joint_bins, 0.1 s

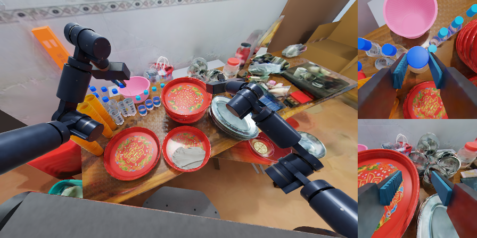R joints 151 -99 40 63 9 -58 -146, 763 -114 285, 81 31 -50, 37 -93 2, 45. L joints -144 -91 113 -85 -7 115 -28, 673 392 298, 41 6 -91, 10 -100 -2, 30. Torso joints 554. Base. Head 7 53. Camera 154 11 715, 60 7 -79, 12 -99 0

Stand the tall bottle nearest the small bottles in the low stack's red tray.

128 128 128 128 128 128 128 121 128 135 128 123 110 128 145 0 128 128 128 128 128 128
